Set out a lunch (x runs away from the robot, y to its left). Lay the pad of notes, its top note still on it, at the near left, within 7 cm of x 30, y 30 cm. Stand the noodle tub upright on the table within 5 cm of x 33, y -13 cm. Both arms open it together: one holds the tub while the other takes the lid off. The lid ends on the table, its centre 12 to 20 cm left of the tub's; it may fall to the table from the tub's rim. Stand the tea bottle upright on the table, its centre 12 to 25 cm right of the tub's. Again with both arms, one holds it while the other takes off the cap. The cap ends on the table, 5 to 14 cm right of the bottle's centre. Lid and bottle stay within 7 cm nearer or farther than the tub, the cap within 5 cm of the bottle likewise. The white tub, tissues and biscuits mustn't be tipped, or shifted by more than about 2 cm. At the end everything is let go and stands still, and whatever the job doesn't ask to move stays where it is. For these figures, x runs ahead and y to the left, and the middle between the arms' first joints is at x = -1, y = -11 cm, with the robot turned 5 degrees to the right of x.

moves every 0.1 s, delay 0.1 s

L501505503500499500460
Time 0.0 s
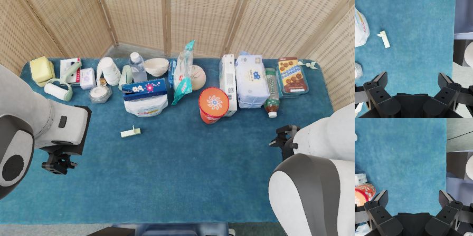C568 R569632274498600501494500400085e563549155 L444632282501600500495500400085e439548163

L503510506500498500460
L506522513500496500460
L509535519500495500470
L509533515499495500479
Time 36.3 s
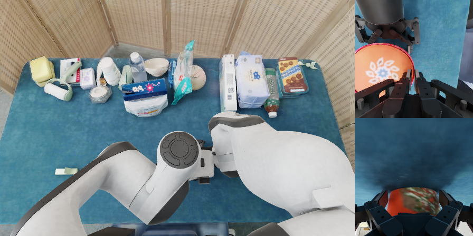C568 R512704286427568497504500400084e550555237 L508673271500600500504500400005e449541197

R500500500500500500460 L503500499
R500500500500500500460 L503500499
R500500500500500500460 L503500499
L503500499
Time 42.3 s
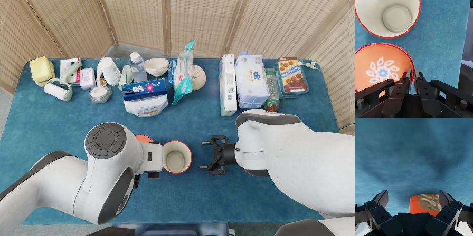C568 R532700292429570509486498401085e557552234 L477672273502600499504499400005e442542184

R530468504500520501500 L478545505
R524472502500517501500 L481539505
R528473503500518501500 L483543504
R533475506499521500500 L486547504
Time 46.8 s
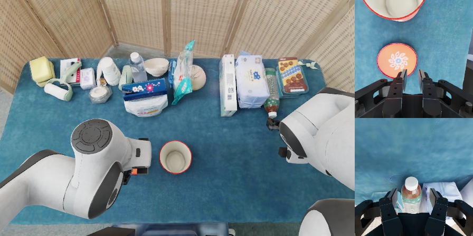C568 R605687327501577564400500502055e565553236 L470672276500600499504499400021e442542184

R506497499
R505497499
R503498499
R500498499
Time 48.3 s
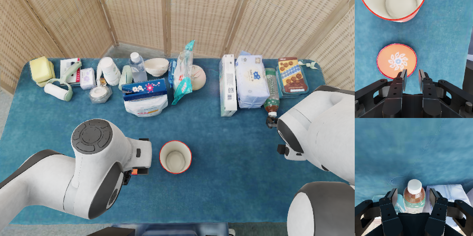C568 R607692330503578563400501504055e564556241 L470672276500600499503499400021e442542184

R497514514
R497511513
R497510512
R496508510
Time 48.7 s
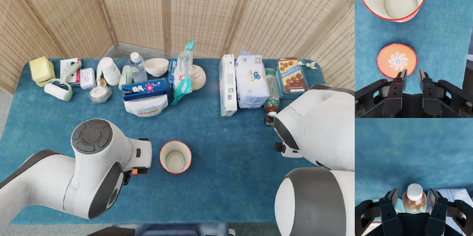C568 R607696333503578563400501504055e563560245 L470672276500600499503499400021e442542184

R496508510
R496508510
R496506509
R496504507
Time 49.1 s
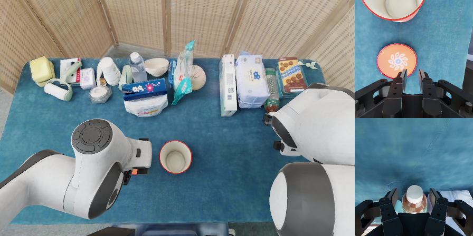C568 R607698334503578563400501504055e562562247 L470672276500600499503499400021e442542184

R496503505502500501460
R496501505502500501460
R496501504502499501460
R496501504502499501460
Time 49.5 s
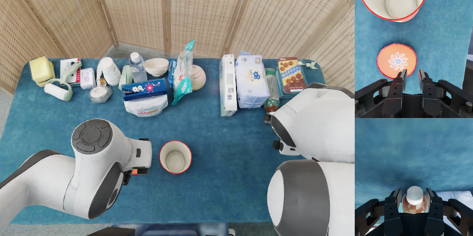C568 R607699335504578563400501504038e562562248 L470672276500600499503499400021e442542184

R496501504502499501467
R496501503502499501472
R496501503502499501472
R496501503502499501472
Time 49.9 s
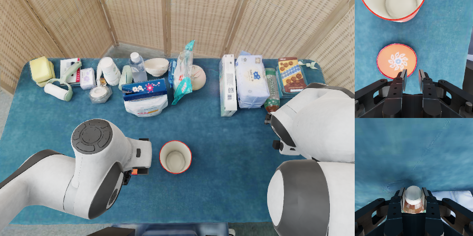C568 R607698335503578563400501504028e562562248 L470672276500600499503499400021e442542184

R496501503
R496501503
R496501503
R496501503
R497501502
R497501502
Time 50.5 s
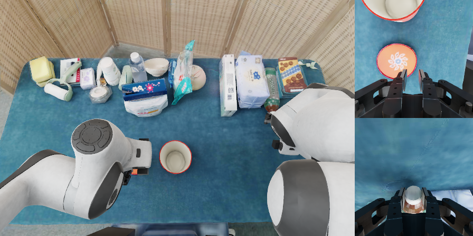C568 R607698335503577563400500505028e562563248 L470672276500600499503499400021e442542184

R497501501
R498501501
R498501500
R498500500
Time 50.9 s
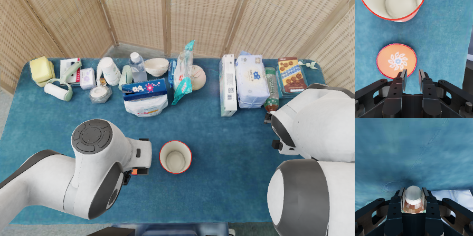C568 R607699336503577564400500504028e562563248 L470672276500600499503499400021e442542184

R498500500
R498500500
R497499496 L506498502500501498540
R497497492 L511496503500501496540
R495494482 L524490507499502490540
R494490471 L536485512499504484540
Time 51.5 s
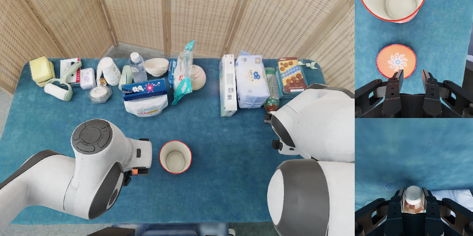C568 R607699336503577564400500504028e562562248 L471671276502600499504499400037e441542184

R492486461 L545480516498505480540
R492482454 L548479519498506479534
R492481459 L538485516497505484525
R492476460 L539489517497505484516
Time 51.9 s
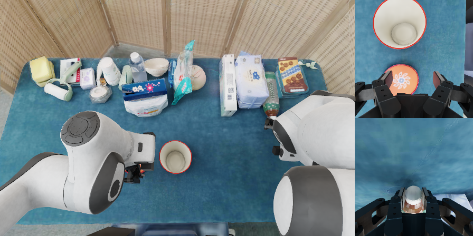C568 R606698329503577563400500504028e563560245 L482666279520598499500499400073e438541185

R492470461 L542492518496505483507
R493471468 L536495516496504486500
R493465468 L539498518496505485500
R494460467 L543501520497505483500
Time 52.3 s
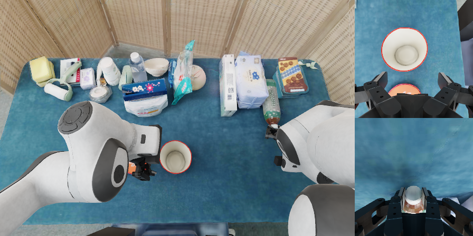C568 R605696320502578563400500503028e564555239 L493662282536593497496498400085e437541190

R495462472 L536502518497505486500
R495456472 L539505520497505485500
R496450472 L543505521497505484500
R496454476 L537505520498504486500
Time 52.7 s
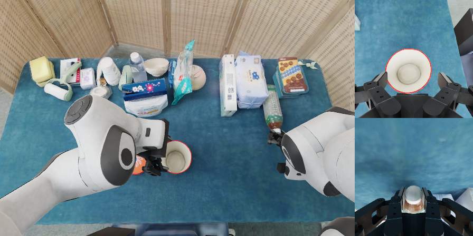C568 R604690313502578563400500504028e566549230 L503661284550586493492497400085e439540198

R497448480 L538506521498505486500
R497443483 L540506522498505485500
R497445486 L537506521498504486500
R497441487501501502490 L539510522498504485500
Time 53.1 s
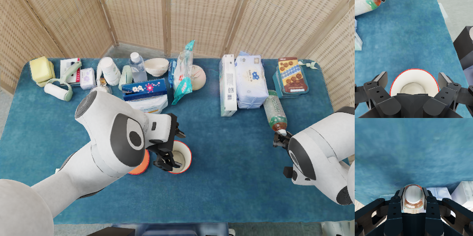C568 R604679309503578563400501503029e569545218 L514661287563577490488496401085e443540206

R496439488 L541513523498505484500
R496445488500502502490 L536514521498504486500
R496447490496502502490 L539518523498504485500
R497450490492502502490 L542521524498504483500
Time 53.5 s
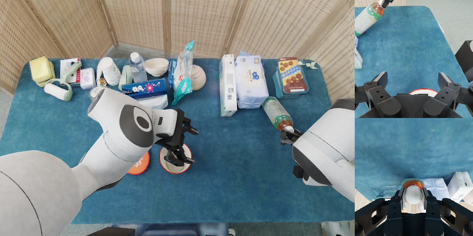C568 R603667308502579561400501502029e571541206 L524662291573567486484497401085e448542216

R498458491492503501490e487496440 L536519522499504486500
R498458493487503501490e468497447 L536522523499504486500
R497457494483504500490e459498454 L535521523499504486500
R497459493482504500490e458499461 L532519521499503486500
